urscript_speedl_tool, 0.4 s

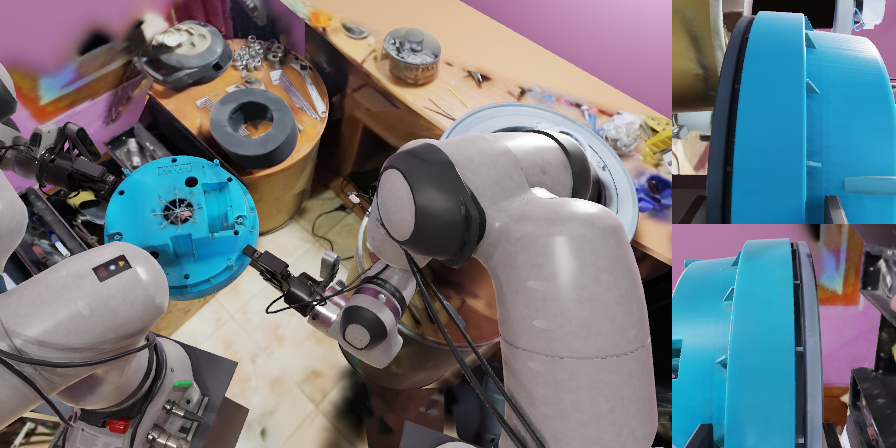R -118 806 336, -83 -1 56, 0 100 3, 59. L -388 789 464, 95 8 -29, 7 -100 -5, 62. Camera 1110, 7 89 46, 100 -8 0

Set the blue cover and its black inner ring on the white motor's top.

speedl(in_tool([0.091, -0.180, -0.044, -0.08, -0.03, 0.01]), a=5) # right
rq_move(192) # right
speedl(in_tool([0.072, 0.160, 0.058, -0.06, 0.00, -0.03]), a=5) # left
rq_move(191) # left
